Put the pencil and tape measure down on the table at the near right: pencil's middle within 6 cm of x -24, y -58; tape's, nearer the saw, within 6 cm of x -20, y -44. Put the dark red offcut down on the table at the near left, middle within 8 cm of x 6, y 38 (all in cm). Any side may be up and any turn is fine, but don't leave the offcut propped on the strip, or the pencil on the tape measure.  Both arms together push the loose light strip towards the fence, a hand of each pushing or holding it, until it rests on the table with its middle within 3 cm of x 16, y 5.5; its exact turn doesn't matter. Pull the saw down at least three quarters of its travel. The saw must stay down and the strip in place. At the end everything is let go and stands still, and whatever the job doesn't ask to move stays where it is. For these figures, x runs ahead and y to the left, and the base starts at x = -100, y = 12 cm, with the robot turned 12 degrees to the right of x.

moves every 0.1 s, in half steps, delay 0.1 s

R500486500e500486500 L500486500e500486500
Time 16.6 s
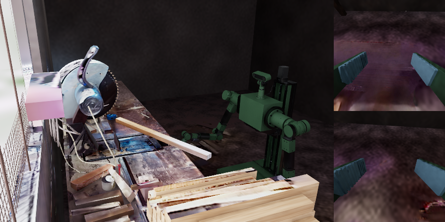C520 R495820802432568473464500593086e619783857 L576831617431567472465504594086e706785663 E500515

R499474502e499472502 L501468492e499472497
R499464502e499464502 L501462492e499464497
R499464502e499464502 L500462496e499464497
R498464499e499464502 L500462496e501464498
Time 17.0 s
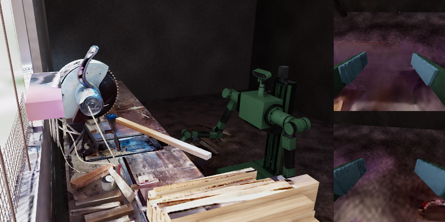C520 R495814802432568473464500593086e619778857 L576825617431567472465504594086e706780663 E500515

R498466499e500464500 L500462496e501464498
R500466500e500464500 L501462496e501464498
R499464502e499464502 L501462496e501464498
R499464502e499464502 L500462494e501464498
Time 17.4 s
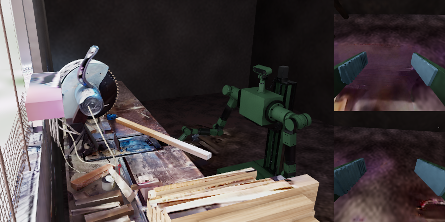C520 R495807802432568473464500593086e619771857 L576818617431567472465504594086e706773663 E500515

R500464500e500464500 L500462494e499464497
R500466500e500464500 L501462496e501464498
R500466500e500464500 L500462496e501464498
R500464500e499464502 L500462496e499464497
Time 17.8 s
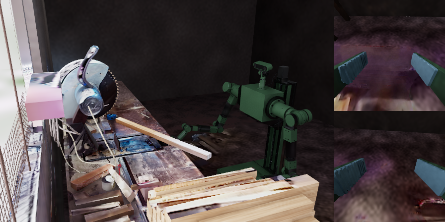C520 R495800802432568473464500593086e619764857 L576811617431567472465504594086e706766663 E500515

R499464502e499464502 L501462496e500464500
R499464502e500464500 L500462496e500464500
R500464500e500464500 L500462496e499464497
R500466500e499464502 L502462494e501464498
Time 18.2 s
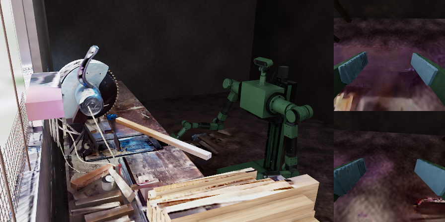C520 R495793802432568473464500593086e619757857 L576804617431567472465504594086e706759663 E500515

R498466499e499464502 L502462494e501464498
R500464500e500464500 L500462496e499464497
R499464502e500464500 L500462496e499464497
R499464502e500464500 L500462496e499464497
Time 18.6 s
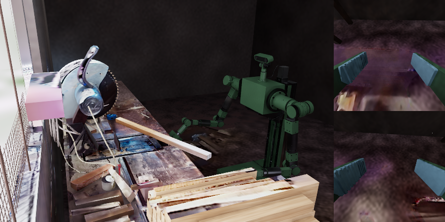C520 R495786802432568473464500593086e619750857 L576797617431567472465504594086e706752663 E500515

R500464500e499464502 L500464496e501464498
R500466500e499464502 L500462496e501464498
R499466502e500464500 L500462494e501464498
R500464500e500464500 L502462494e500464500
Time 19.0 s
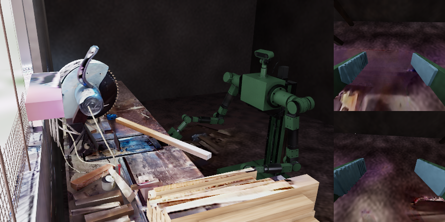C520 R495779802432568473464500593086e619743857 L576790617431567472465504594086e706745663 E500515

R500464500e500464500 L501462496e500464500
R498464499e499464502 L500462496e499464497
R498464499e499464502 L500462496e499464497
R499464502e500464500 L500462496e501464498
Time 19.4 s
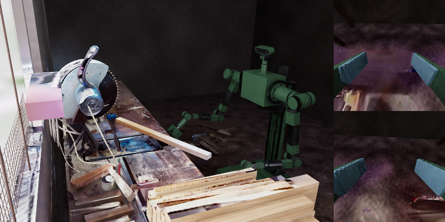C520 R495772802432568473464500593086e619736857 L576783617431567472465504594086e706738663 E500515

R499466502e500464500 L500462496e501464498
R500466500e499464502 L500462496e501464498
R500472500e499472502 L501470496e501472498
R500486500e500486500 L501484496e501484498
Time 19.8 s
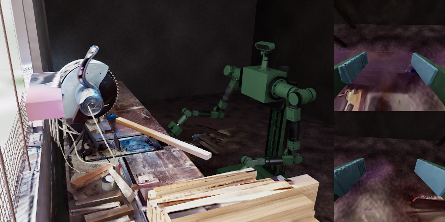C520 R495765802432568473464500593086e619731857 L576777617431567472465504594086e706732663 E500515

Re500492500 L501496496e500492500
Re500492500 L500498496e500492500
Re500492500 Le500492500
Re500492500 Le500492500
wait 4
E500564
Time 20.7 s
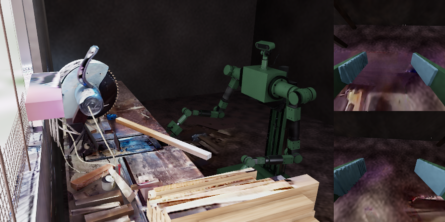C520 R495765802432568473464500593086e619730857 L576776617431567472465504594086e706732663 E500518

E500564
E500527
hold
hold
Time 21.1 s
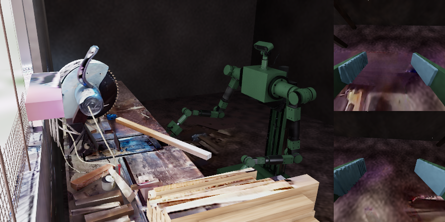C520 R495765802432568473464500593086e620730858 L576776617431567472465504594086e706731662 E500528

R507492509499498502500 L511490498499502502500
R515484517499496504500 L522482493499506502500
R531468536502490507500 L546462481499512504500
R544452551500486511500 L565444471495518507500
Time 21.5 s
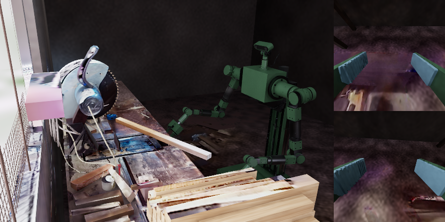C520 R498761805431566470460500592086e623729865 L580772615429565475469503595086e714729655 E500528

R557440569501482513500 L582430465493524506500
R567432577503478514500 L592420462493528506500
R570426580505478515500 L592410462492530505500
R570424580507476516500 L588408466490530503500
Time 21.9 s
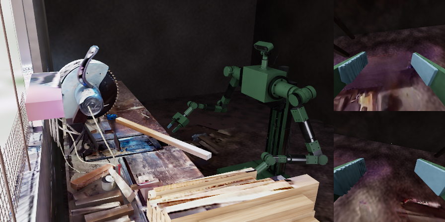C520 R512746820429559460447494585086e633722890 L598755608422560486488507599086e737713631 E500528

R569424576509474516500 L584404470488534498500
R570422574509474514500 L579400473486536497500
R569420572512472513500 L569392482486538492500
R570418570514472514500 L563390492485540488500
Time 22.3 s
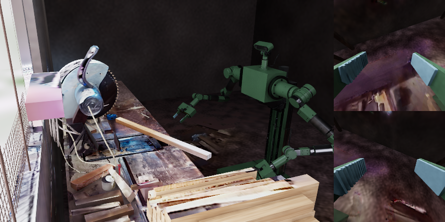C520 R526729835432553450433482572086e643702919 L615732600421561500512516598086e754679605 E500528

R572416564516470513500 L545386511483544483500
R573416560519466512500 L535390526486544475500
R573414554524464511500 L512386546486544469500
R574414546527462508500 L489380556484544468500
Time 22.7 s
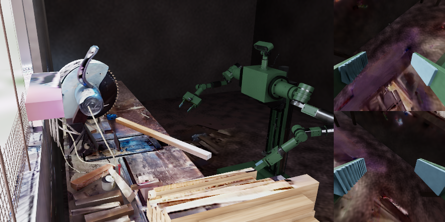C520 R540710848439554442421464549086e650670940 L622708604435574516546522586086e749647591 E500528

R576410532533458504500 L465390568483542467500
R574406520537456504500 L451400576485538466500
R562414494542454501500 L441414585487536463500
R551422473546454498500 L435424591487534463500
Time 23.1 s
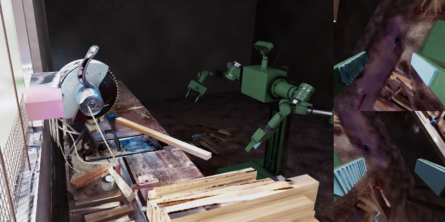C520 R555691852457569441412454511086e647650945 L613687620462590523573514567086e721627582 E500528

R537438443549456495500 L439442586489528468500
R527450423550458491500 L445454577492522471500
R514466401552458488500 L462472554493516480500
R504478384552462486500 L476484534496510488500
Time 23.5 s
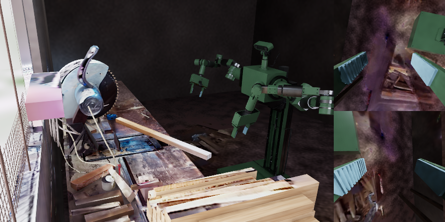C520 R562680837478589460412465470086e610628938 L600677635484596521585502553086e690603585 E500528

R498494375551466485500 L491492514498504493500
R494502374547468484500 L496498505
R493508388538476484500
R493512401533482487500
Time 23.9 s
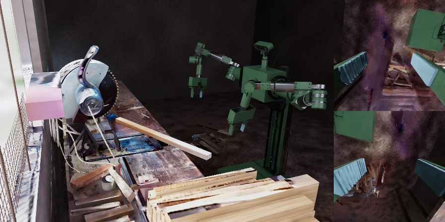C520 R560679812494599488418489444086e567602906 L600676637488597521586500551086e684599588 E500528

R495510434523488492500
R499506459513492494500
R498504482505496498500
R500502494
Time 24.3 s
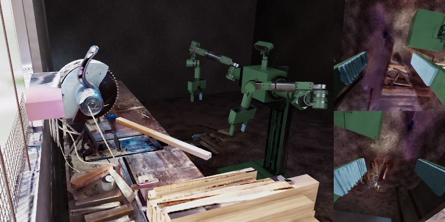C520 R559681801499600500422499438086e555597885 L600676636488597521586500552086e684599587 E500528

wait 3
B505500500
B510501500
B515501499
B518501499
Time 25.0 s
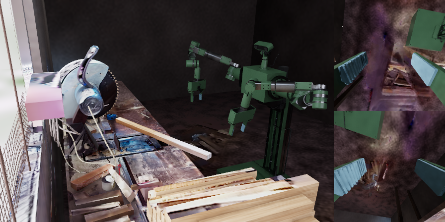C520 R558681801499600500422499438086e553597883 L599676636488597521586500552086e683599587 E500528

B519502499
B519502499
B519503499
B519503499
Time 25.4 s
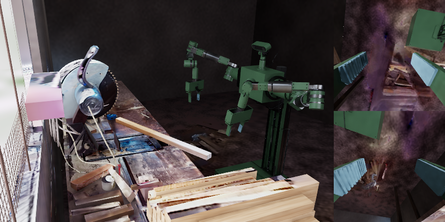C520 R553681799499600500422499438086e549597882 L594676634488597521586500551086e678599585 E500528

B519503499
B519503499
B519502499
B519502499
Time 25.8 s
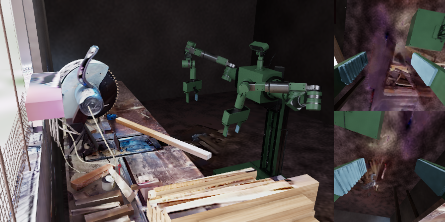C520 R549681797499600500421499438086e545597880 L590676632488597521586500551086e674599583 E500528

B518502499
B518503499
B518503499
B519503499
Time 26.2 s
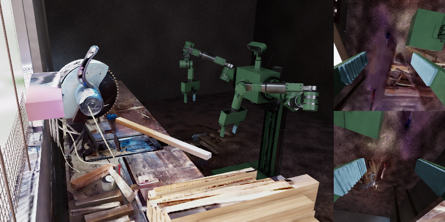C520 R545681795499600500421499438086e541597878 L585676630488597521586500551086e669599581 E500528

B519503499
B519502499
B519502499
B519502499
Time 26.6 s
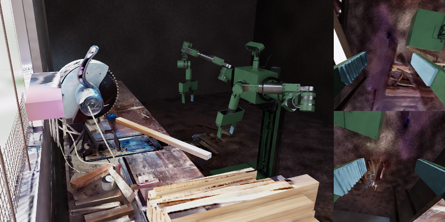C520 R540681794499600500421499438086e537597876 L581676628488597521586500551086e665599579 E500528

B519503499
B519503499
B519503499
B519503499
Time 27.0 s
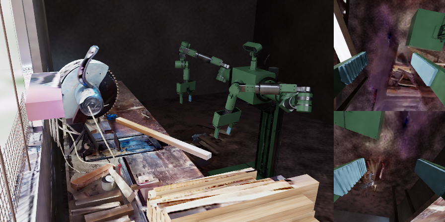C520 R536681792499600500421499438086e532597874 L576676626488597521586500551086e660599577 E500528

B519502499
B519502499
B519502499
B519503499
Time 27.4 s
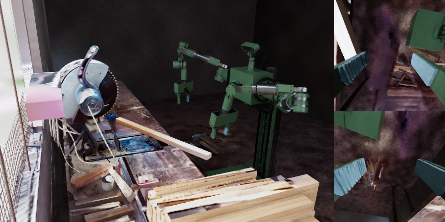C520 R532681790499600500421499439086e528597872 L571676624488597521586500551086e655599574 E500528

B519503499
B519503499
B519503499
B519502499
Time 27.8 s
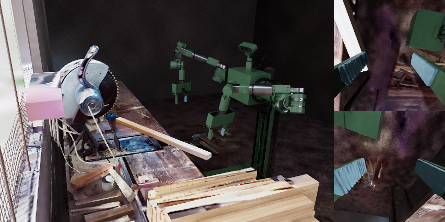C520 R527681788499600500421499439086e524597870 L567676622488597521586500551086e650599572 E500528

B519502499
B519502499
B519503499
B519503499
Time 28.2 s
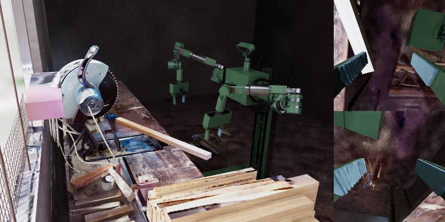C520 R523681786499600500421499439086e520597868 L562676620488597521586500551086e646599570 E500528

B519503499
B519503499
B519502499
B519502499
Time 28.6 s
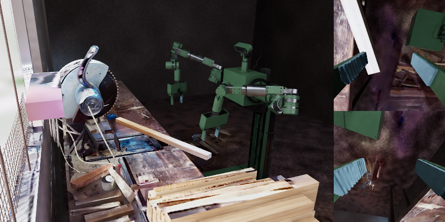C520 R519681784499600500421499439086e516597866 L558676618488597521586500550086e641599568 E500528

B518502499
B518503499
B518503499
B519503499
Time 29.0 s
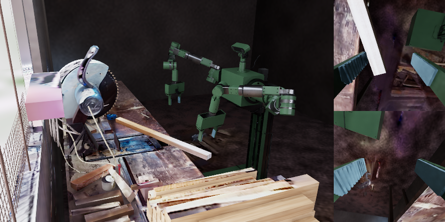C520 R514681782499600500421499439086e511597865 L553676616488597521586500550086e636599566 E500528

B519503499
B519502499
B519502499
B519502499
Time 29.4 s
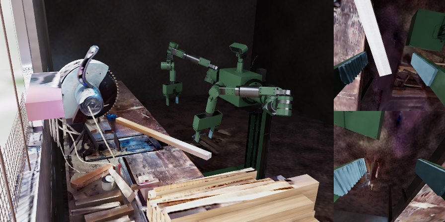C520 R510681780499600500421499439086e507597863 L548676614488597521587500550086e632599564 E500528

B519503499
B519503499
B519503499
B519503499
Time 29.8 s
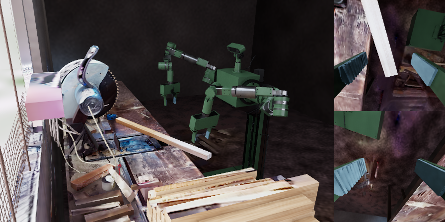C520 R506681778499600500421499439086e503597861 L544676612488597521587500550086e627599562 E500528

B519502499
B519502499
B519502499
B519503499
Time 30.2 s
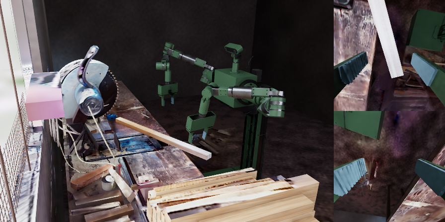C520 R501681777499600500420499439086e499597859 L539676610488597521587500550086e622599560 E500528

B519503499
B519503499
B519503499
B519503500
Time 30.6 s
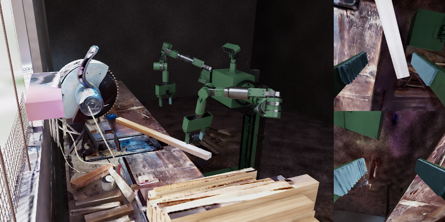C520 R497681775499600500420499440086e494597857 L535676608488597521587500550086e618599558 E500528

B519502499
B519502499
B519502499
B519503499
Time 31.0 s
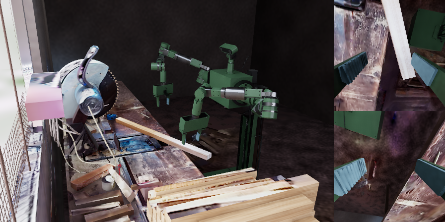C520 R492681773499600500420499440086e490597855 L530676607488597521587500550086e613599556 E500528

B519503499
B519503499
B519503499
B518502499
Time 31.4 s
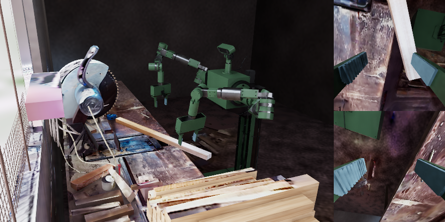C520 R488681771499600500420499440086e486597853 L525676605488597521587500549086e608599554 E500528

B518502499
B518502499
B519503499
B519503499
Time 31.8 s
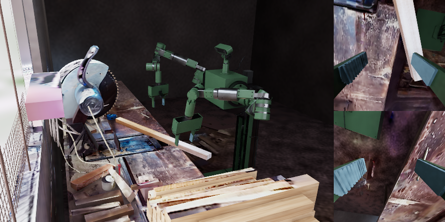C520 R484681769499600500420499440086e482597852 L521676603488597521587500549086e604599552 E500528

B519503499
B519503499
B519502499
B519502499
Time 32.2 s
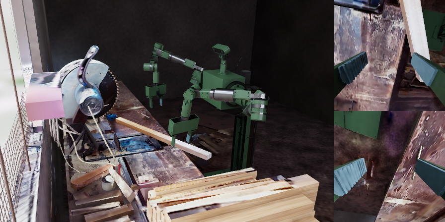C520 R479681767499600500420499440086e477597850 L516676601488597521587500549086e599599550 E500528

B519502499
B519503499
B519503499
B519503499
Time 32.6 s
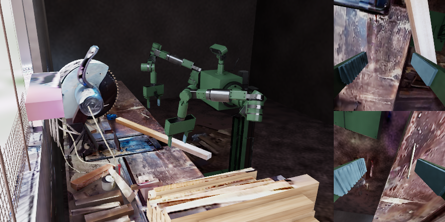C520 R475681766499600500420499440086e473597848 L511676599489597521587500549086e594599548 E500528

B519503499
B519503499
B519502499
B519502499
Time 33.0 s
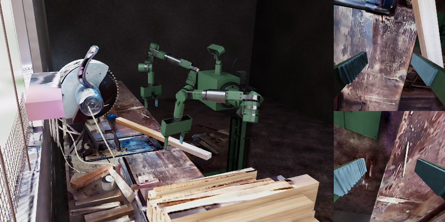C520 R471681764499600500420499440086e469597846 L507676597489597521587500549086e589599546 E500528

B519502499
B519503499
B519503499
B519503499
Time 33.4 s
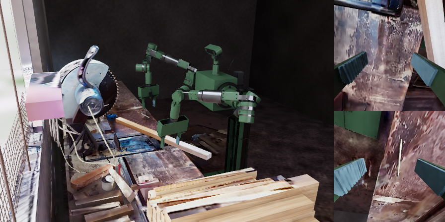C520 R466681762499600500420499440086e465597844 L502676595489597521587500549086e585599544 E500528

B519503499
B514502500
B509502500
hold
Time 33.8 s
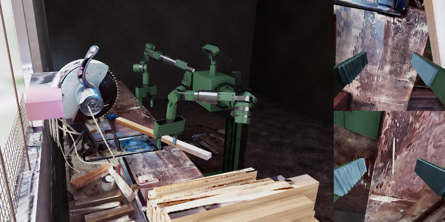C520 R462681760499600500420499440086e461597843 L498676594489597521587500549086e581599542 E500528

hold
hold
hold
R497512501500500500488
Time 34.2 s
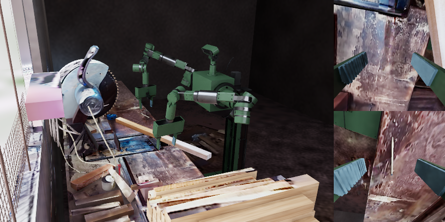C520 R462681760499600500420499440086e460597842 L498676593489597521587500549086e580599542 E500528

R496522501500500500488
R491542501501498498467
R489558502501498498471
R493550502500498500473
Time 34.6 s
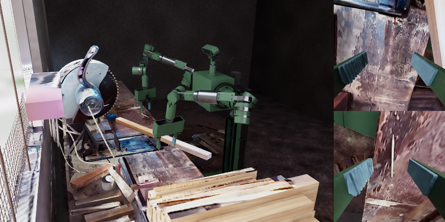C520 R460689761500600500420500440051e459600842 L498676593489597521587500549086e580599542 E500528

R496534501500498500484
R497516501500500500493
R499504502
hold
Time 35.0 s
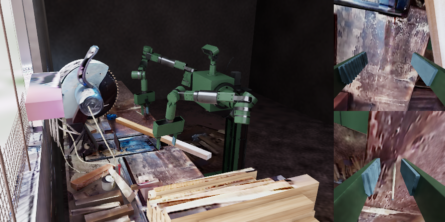C520 R460693761500600500421500439035e458603842 L498676593489597521587500549086e580599542 E500528

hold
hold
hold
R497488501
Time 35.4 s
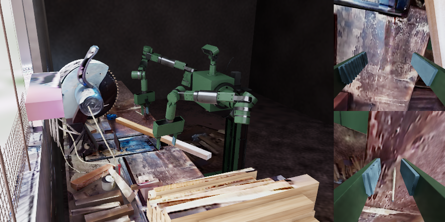C520 R460693761500600500421500439035e458602842 L498676593489597521587500549086e580599542 E500528

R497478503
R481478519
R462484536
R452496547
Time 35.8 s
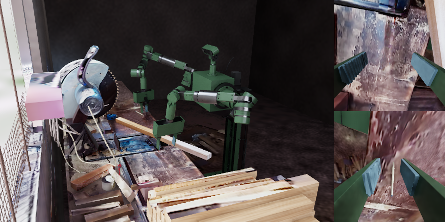C520 R456690764500600500421500439035e460602846 L498676593489597521587500549086e580599542 E500528

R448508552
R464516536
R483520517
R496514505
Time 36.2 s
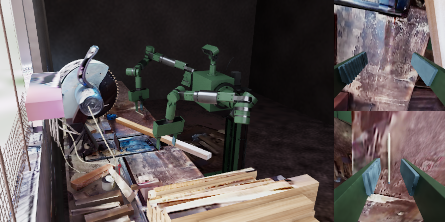C520 R448692772500600500420500439035e463604852 L498676593489597521587500549086e580599542 E500528

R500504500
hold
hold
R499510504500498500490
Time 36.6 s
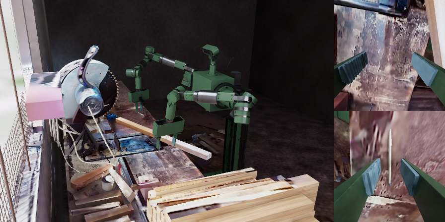C520 R448693772500600500420500439035e463605852 L498676593489597521587500549086e580599542 E500528

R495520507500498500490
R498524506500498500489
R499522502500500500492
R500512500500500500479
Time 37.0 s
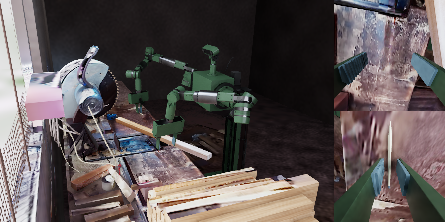C520 R448697773500600500421500438020e462606853 L498676593489597521587500549086e580599542 E500528

R500504500500500500481
R500500500500500500495
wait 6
R500488500
R500476500
R497462514
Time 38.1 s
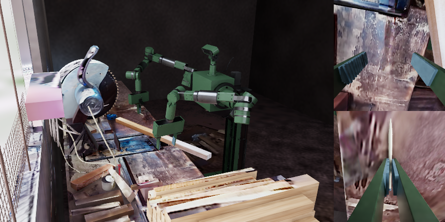C520 R448696773500600500421500439005e463605854 L498676593489597521587500549086e580599542 E500528

R493450525500496500496
R483466555500494500496
R474488580500492500496
R471500602500492500496
